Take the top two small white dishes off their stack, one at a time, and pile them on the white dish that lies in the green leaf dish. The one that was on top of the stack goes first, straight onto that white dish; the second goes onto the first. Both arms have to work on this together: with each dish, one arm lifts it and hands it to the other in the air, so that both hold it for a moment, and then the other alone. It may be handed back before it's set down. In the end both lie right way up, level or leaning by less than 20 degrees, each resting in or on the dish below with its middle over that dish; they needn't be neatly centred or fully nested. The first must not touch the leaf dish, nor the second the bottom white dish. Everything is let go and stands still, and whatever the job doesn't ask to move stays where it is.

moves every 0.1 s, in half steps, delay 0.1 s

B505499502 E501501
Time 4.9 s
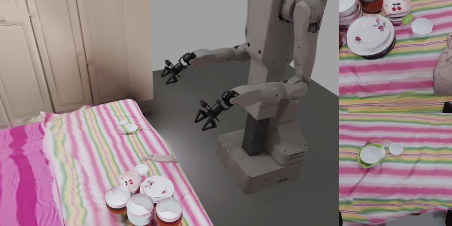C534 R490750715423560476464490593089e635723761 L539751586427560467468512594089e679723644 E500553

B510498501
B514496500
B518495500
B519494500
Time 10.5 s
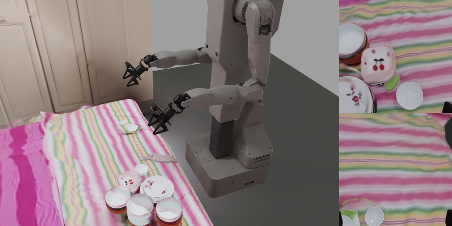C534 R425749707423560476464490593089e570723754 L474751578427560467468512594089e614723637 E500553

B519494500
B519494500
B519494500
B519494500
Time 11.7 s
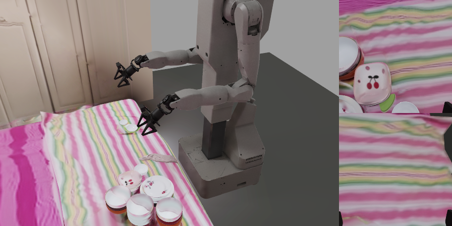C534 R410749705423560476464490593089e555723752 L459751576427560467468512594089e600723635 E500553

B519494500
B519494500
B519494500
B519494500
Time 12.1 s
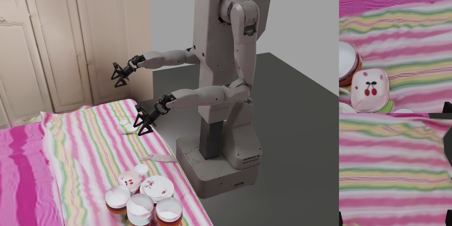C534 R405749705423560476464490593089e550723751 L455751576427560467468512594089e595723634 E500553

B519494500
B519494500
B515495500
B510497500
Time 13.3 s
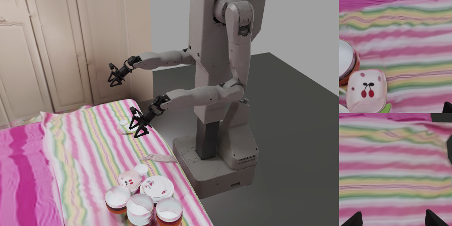C534 R400750701424559474464495593047e546723748 L450755575432565465462510592089e586723638 E500553

R557556430471504485500 L521584536533466480500
R560558422470504484500 L519588539536464479500
R560558420468504483500e540496462 L520592538536462477500
R538534450480502490500e523498485 L506558530525478486500e462494522
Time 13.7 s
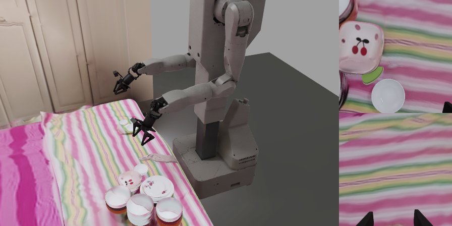C534 R411760686429560463466517593035e553723739 L457772578452581466442500582089e577722652 E500553

R513514488e508500501 L491522522512492496500e496502481
R518522481489504496500 L505536510516486491500
R536538445476506491500 L531576491524468477500
R534532451480504490500e515498482 L512556513520478486500e469496492
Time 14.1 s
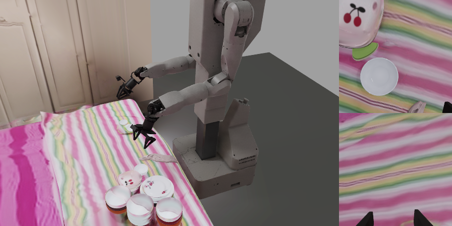C534 R415765680431559459469527591035e556723736 L460782581464589470430495571089e571721654 E500553

R525520469492500493500e506500500 L481514527509498499500e498502482
R521522472489502494500 L502532505512486492500
R505518491491504496500e501500496 L514536490512484490500e475496493
R528532455482502491500e507498492 L511548498516480487500
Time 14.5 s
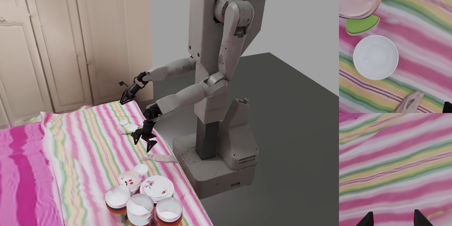C534 R421770672434558453472538588035e559722732 L461790584473594477422493562089e566720654 E500553

R524522460488500493500e505498491 L490526515512490496500e479496488
R533534453485502490500 L498542510517482489500e463492486
R539542436475504488500 L500548500519482488500
R550550414467504485500e504498484 L507556488518478486500
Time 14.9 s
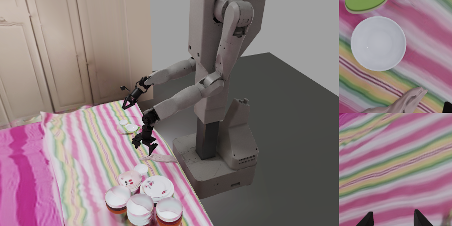C534 R426775663436556447475550583035e560722730 L462799586482598486415492553089e559719652 E500553

R536534443481502488500e492502514 L493526495509488493500e463490486
R528532453484500492500 L483516504510492497500
R499520491493504497500e485504516 L488508504505496498500e481494493
R519532460484504492500e483502504 L498518495506492496500
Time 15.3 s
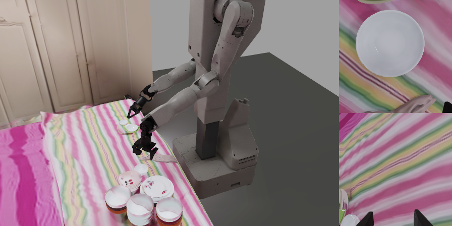C534 R434782650440551439481565574035e560721728 L463806585490599493410494544089e552717649 E500553

R518520464489500496500e484504513 L498510495505494498500e482494491
R517526468489502494500 L496510494505494498500
R519526456484502492500 L494510493503494497500
R514524458484504492500e481500495 L493508495505494498500
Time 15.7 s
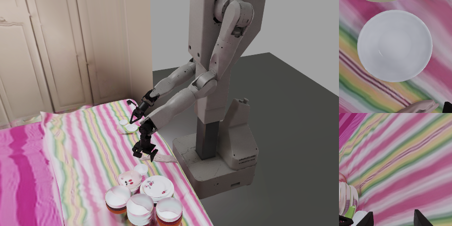C534 R438787642441548435484572567035e558722729 L463809584492600496409495540089e548716647 E500553

R517518461488502493500e478502507 L494504493
R507506481 L496500494
R488504510
R489502513
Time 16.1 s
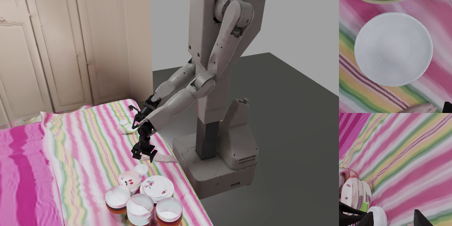C534 R442790635443545431488578562035e556722728 L463810583493600497408495538089e546715646 E500553

R495502507
R497500503
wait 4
L497504497501500498500
L497510492
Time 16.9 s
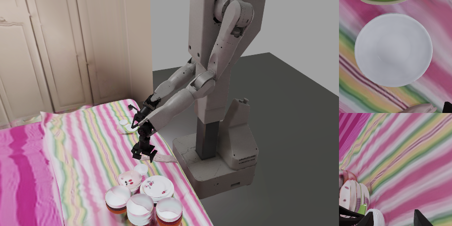C534 R441790636443545432488578562035e555722728 L462810583493600497408495538089e546714645 E500553

L490516486501500496500
L488520481502500494500
L485520477e480490445
L484518475500500496500e483488444
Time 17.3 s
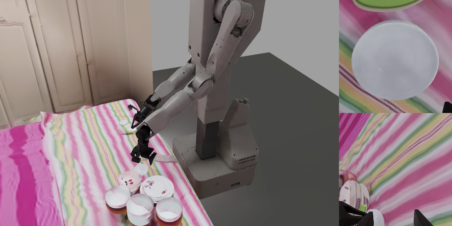C534 R441790636443545432488578562035e555722728 L461814582496600499407497538089e542713640 E500553

L494518472
L495518474500500496500
L494514483
L492510488501500496500
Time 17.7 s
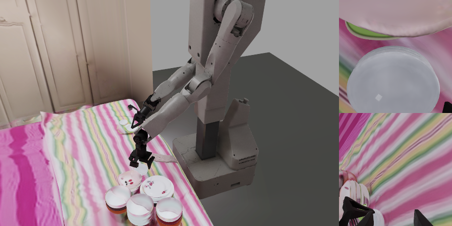C534 R441790636443545432488578562035e555722728 L460818577499600500407499537089e538710631 E500553

L495508492
L495504492
L498502493
hold
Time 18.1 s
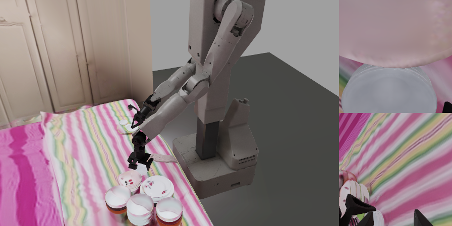C534 R441790636443545432488578562035e555722728 L458819576500600501407500537089e535708627 E500553

hold
hold
hold
hold
hold
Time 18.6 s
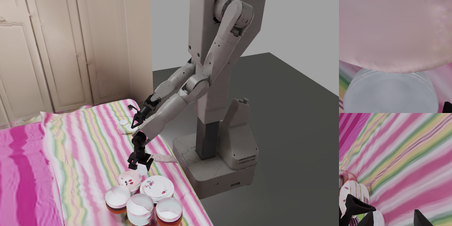C534 R441790636443545432488578562035e555722728 L458820576500600500407500537089e535708627 E500553

L500500500500500500484
L500500500500500500484
L499500502500500500492
L500500500500500500495
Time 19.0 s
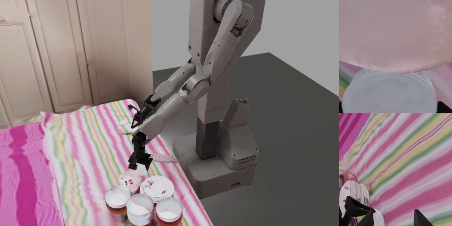C534 R441790636443545432488578562035e555722728 L458820576500600500407500537078e535708627 E500553

L500500500500500500495
L500500500500500500495
L500500500500500500505
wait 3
R504502495 L500486500
R509506488 L499472502
R517510477 L492450510499500508500
R521514467e486502508 L488438525501500515500
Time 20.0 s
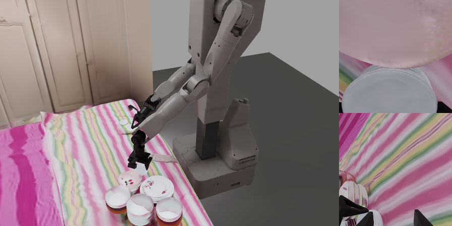C534 R441791636442546433488577562035e555722728 L458815574499600499407500537078e536709629 E500553

R518506469e480504520 L498464527502500511500e534522545
R511508470 L484478547501502520500
R498520482 L466474566499502530500
R504524467 L457476580497500537500
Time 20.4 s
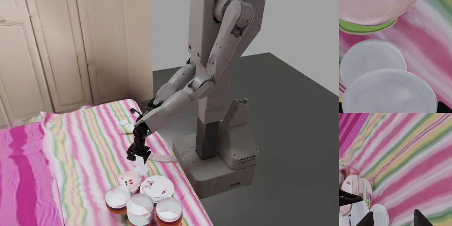C534 R445793629442545432488578562035e552722729 L454806579486599498408488538078e544713639 E500553

R513522454e470498482 L451492595497500537500e558522550
R513512443e465498485 L459502585499502532500e548516536
R502512456 L470506568500500528500
R489510479 L481504538498498521500
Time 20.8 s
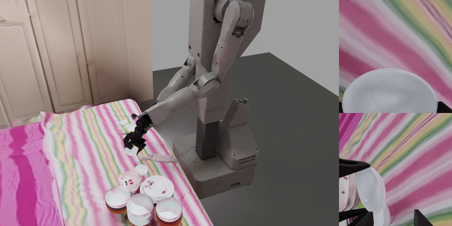C534 R447798621443545432488578562035e547722725 L442804597461592497415465539078e553717648 E500553

R496508481 L481500533498500516500
R503504482e481498499 L484498524498500512500
R507502481e479500505 L489498517499500508500e521506484
R502500488 L496498509e516506480
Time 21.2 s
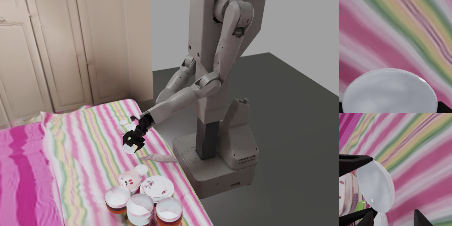C534 R447800618442545432489578561035e544721723 L438804603451587495419457539078e556718650 E500553

R490500505 L506502496
R493502506 L512504481
L505502491
hold
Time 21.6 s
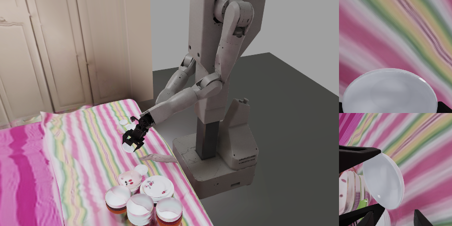C534 R446800617442545432488578562035e542721724 L438804604450587495420456539078e558719648 E500553

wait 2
R498504495
R494508493
R486512486502502501500
R478514479
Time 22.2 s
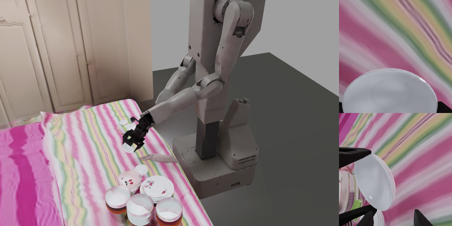C534 R445802618442547433489577563035e540721723 L438804604450587495419456539078e558719648 E500553

R477512470e454488470
R475510469e451486471
R476504474
R476506484
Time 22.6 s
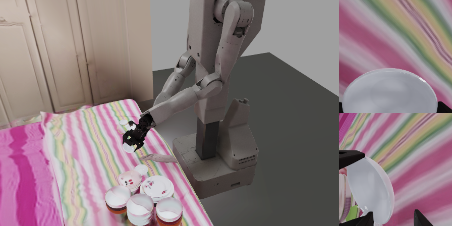C534 R442806613442546433489577563035e534719717 L438804604450587495419456539078e558719648 E500553

R487502484
R496502483
R501496485497500501470e486496497
R502496490497500501470e490498503
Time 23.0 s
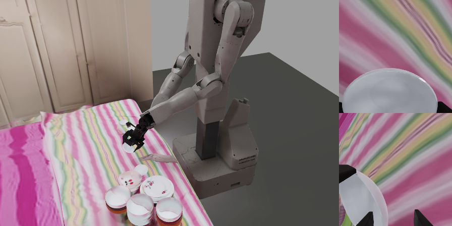C534 R439807612441546434489577563028e529717714 L438804604450587495419456539078e558719648 E500553

R498496495499498502484
R492496503
R495498502
R494500504
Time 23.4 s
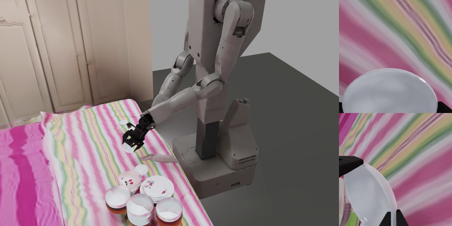C534 R440807610442545433489578562005e529717713 L438804603450586495420455539078e558719648 E500553

R496500505
R495498502
R497500503
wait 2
L503500499499500497514
L503500499499500497512
L497498501502500501509
R502498494 L496496500
